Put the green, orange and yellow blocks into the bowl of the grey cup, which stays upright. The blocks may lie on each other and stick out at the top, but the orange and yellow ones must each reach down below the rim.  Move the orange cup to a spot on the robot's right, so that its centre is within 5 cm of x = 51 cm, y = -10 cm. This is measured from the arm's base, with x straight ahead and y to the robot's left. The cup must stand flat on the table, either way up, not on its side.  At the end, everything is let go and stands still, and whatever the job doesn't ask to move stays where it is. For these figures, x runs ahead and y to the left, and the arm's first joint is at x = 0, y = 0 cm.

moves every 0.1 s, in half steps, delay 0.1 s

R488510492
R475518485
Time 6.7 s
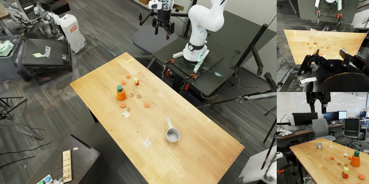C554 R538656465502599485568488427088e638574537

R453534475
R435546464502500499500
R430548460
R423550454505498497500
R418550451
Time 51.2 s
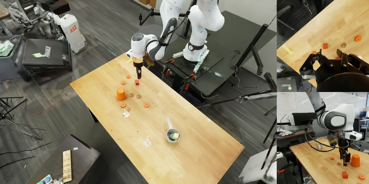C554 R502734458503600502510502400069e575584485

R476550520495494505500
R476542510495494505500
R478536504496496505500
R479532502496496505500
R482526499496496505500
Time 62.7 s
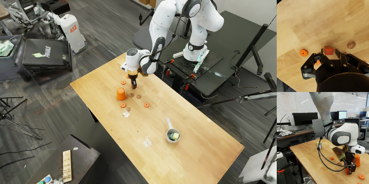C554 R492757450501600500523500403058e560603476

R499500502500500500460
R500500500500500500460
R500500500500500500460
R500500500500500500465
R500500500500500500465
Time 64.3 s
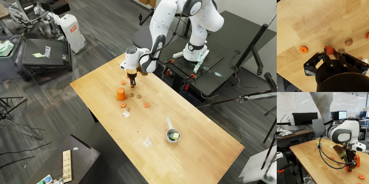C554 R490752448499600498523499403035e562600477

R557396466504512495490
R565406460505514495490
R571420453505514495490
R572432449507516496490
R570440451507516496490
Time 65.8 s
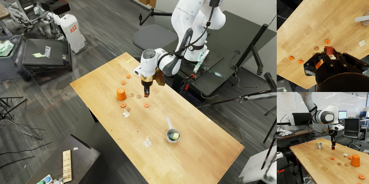C554 R516728408500600496501496400035e584588470

R548486437508518500490
R546492438510518501490
R545498436510518501490
R544500431510520501490
R541502433510520501490
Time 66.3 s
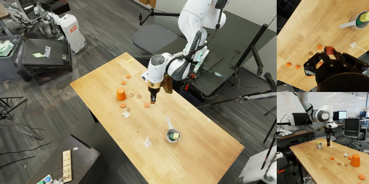C554 R526726393501600495492495400035e588589466

R540502430510518501490
R540502428510518501490
R540502430510518501490
R542504429510518503490
R543506425510518503490
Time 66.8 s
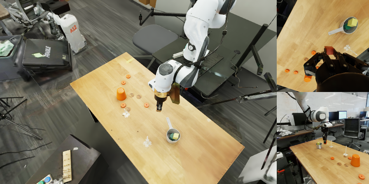C554 R535726378501600496483496401035e592593460

R543506427510518503490
R543508427510516503490
R541508424510516503490
R539510426510516503490
R539514426508516502490
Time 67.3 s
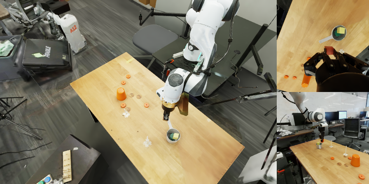C554 R545727363501600496476496403035e595599453

R536516431508514502490
R531516438508512502490
R526516449510512503490
R515510469510510503490
R511512476508508502490
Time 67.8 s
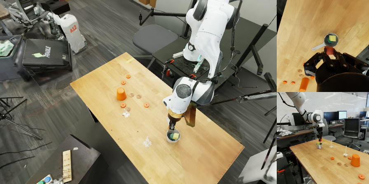C554 R552730351501600496471497404035e597606447

R507512481508508502490
R508512486508508502490
R510512486508506502490
R511510489508506502490
R508512494508506502490
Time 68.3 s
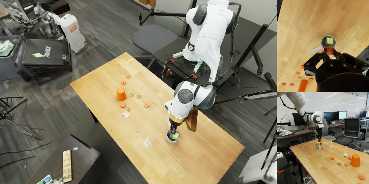C554 R553732346501600496470497405035e597611444

R507514498508506502490
R504516501508506502490
R503512503508506502490
R503506503508506502490
R503502505506506502490
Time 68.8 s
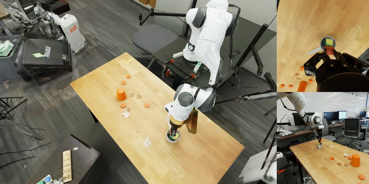C554 R554735345501600497470497405035e597613443

R503498505506506502490
R505496505506506502490
R505496505506506502490
R503496505506504502490
R501498504505502504490
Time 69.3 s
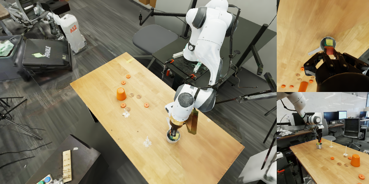C554 R554735345502600498469498405035e597614443

R496500505
R495500505
R495502505
R495502503
hold
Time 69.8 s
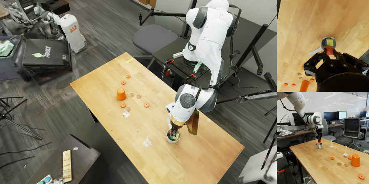C554 R554735346500600500468500405035e598614442

hold
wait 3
R501504496
R500510494500502500490
R500512494
R498516493
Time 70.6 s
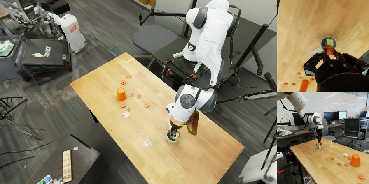C554 R554736346500600500468500405035e598614442

R498518493
R498514493498502499490
R499516496499504498490
R499516496
R499516496
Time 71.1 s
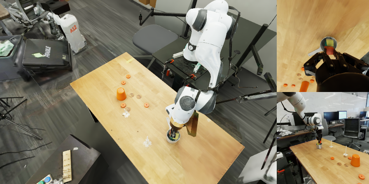C554 R554738345500600501467500406035e598617441

R497518495
R498518493
R498516493
R498518493
R498518493
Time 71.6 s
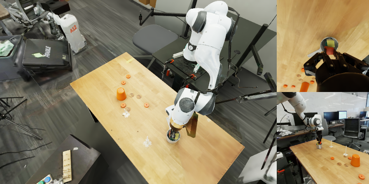C554 R554741346500600502467501406035e597618440

R498516491
R500518492494504498490
R502518492494504498490
R502516492494502498490
R504516495494502498490
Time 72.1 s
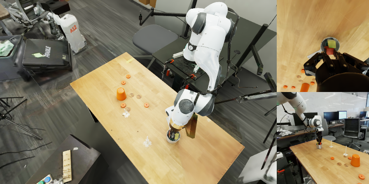C554 R554744346499600502466502406035e597620440

R505516495494502498490
R505514495494502498490
R505510495492502498490
R506508493492502498490
R506504493492502498490
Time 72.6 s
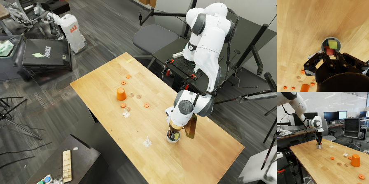C554 R554746347499600503466502406035e597621439

R507504496494502498490
R507504496494502498490
R509504498495502496490
R508502500
R506500502
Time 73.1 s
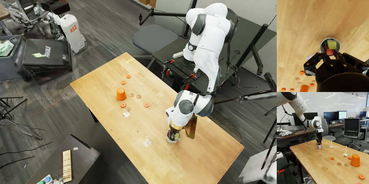C554 R554746346499600501466500406035e597621439

R505500504
R505500505
R505500505
R505500505
R505500505
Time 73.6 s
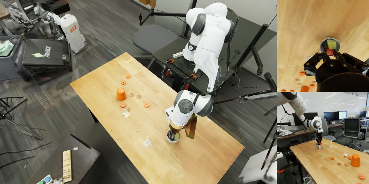C554 R554747345499600499465499406035e597621439

R503500505
R503500505
hold
hold
hold
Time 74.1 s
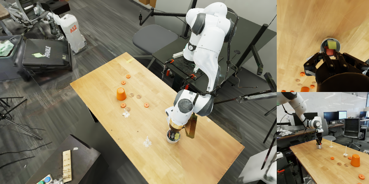C554 R555747346500600499465499406035e597620440

hold
hold
R500500500502500501514
R500500500502500501510
R500500500502500501510
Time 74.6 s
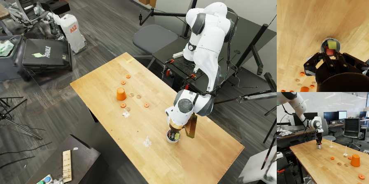C554 R555747346500600499466499406038e597620440

hold
R495496496
R495494496
R495494496
R495494496
R495494496
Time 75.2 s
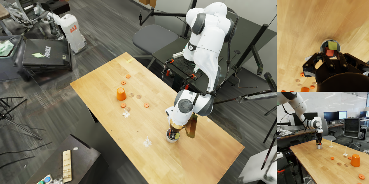C554 R556747346501600500466500406044e597620440

R495496496
R495498496
R498480501
R501464504
R494442513
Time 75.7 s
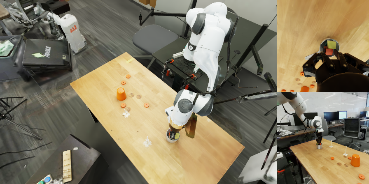C554 R555746346501600500466500406044e597619440

R488422522
R469426543500494500500
R455438564500490500500
R447454579502488501500
R441470587502484501540
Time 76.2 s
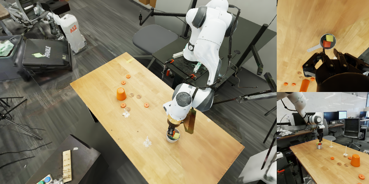C554 R549734348500600499467499406044e596613443

R439478587500482500540
R440482583500480500540
R439484581498480501532
R438486576497478503523
R440488575497478503514
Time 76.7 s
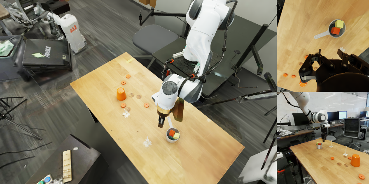C554 R536731362502600501476502403079e591606449

R441490573497476503505
R441492573495474503500
R439492570495474503500
R439494570495474503500
R440494569495474503500
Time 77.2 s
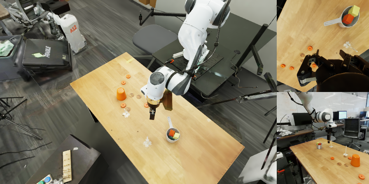C554 R522729375502600502489502401089e586602454

R443494565495472503500
R441496565495472503500
R440496567495472503500
R441496565495472505500
R439496564496472505500
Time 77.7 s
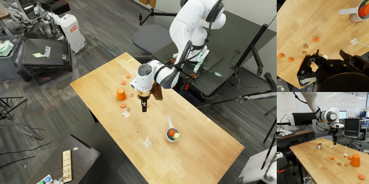C554 R509729388502600501504501400089e579601459

R439498564496472505500
R439498562496474505500
R439498562495474505500
R437500564495474503500
R437500562495476503500
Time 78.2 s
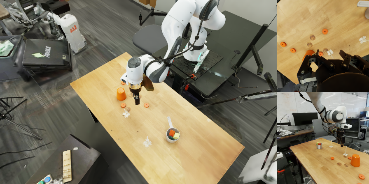C554 R497729401502600501518501402089e573600464

R436500561496476505500
R434502561496476505500
R433502554496478505500
R430504551496478505500
R431508547496482505500
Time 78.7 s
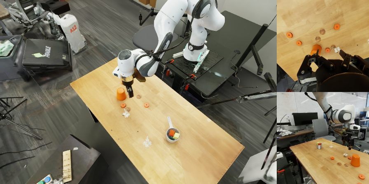C554 R485730414503600501530500405089e568600469

R435512540498484506500
R443516532499486504500
R461518514499488504500
R467520507499490504500
R469518506499492504500
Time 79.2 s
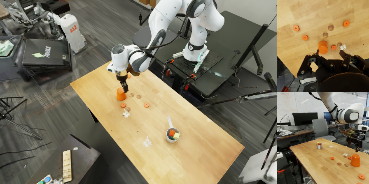C554 R476730423502600500537499407089e563601473

R469518506499492504500
R469518508499492504500
R471516507499494504500
R474518505499494504500
R476520504
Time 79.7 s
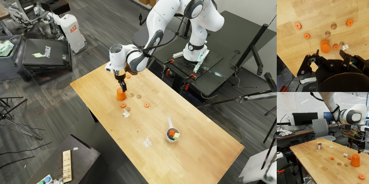C554 R473731426502600500539499408089e561603474

R477524502
R480522499
R480518497
R483514493
R486512492
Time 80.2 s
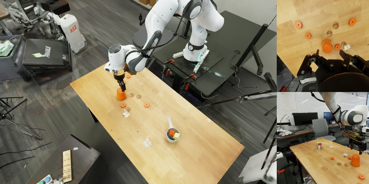C554 R471733427502600500539499408089e560604474

R486510492
R488512492
R487510494
R488510497
R492506498
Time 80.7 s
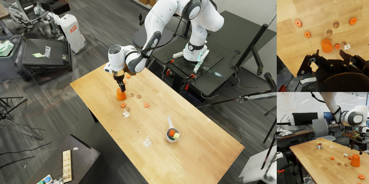C554 R470734426501600500540499409089e559605474

R496502499
hold
hold
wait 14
R500518500500500500494
R498534499500500500494
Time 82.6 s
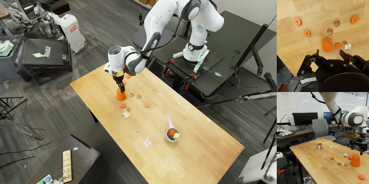C554 R469734426500600499541499409088e559606474

R498536499
R496546499
R497546497
R495546496
R495540495
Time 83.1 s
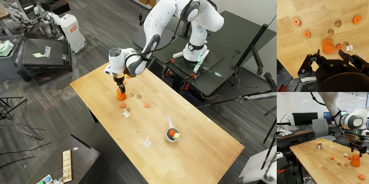C554 R470739427500600500541500409083e558608473

R493536494
R493532494
R493530494
R495530495
R493528494
